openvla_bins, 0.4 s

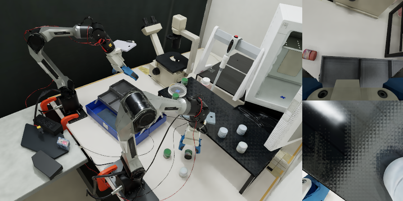R 172 216 973, 2 62 78, 97 17 -16, 58. L -128 -128 1170, 42 56 72, 73 26 -63, 54. Camera 849, 7 -74 -67

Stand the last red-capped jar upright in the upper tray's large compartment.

128 128 128 128 128 128 105 107 112 156 117 83 97 106
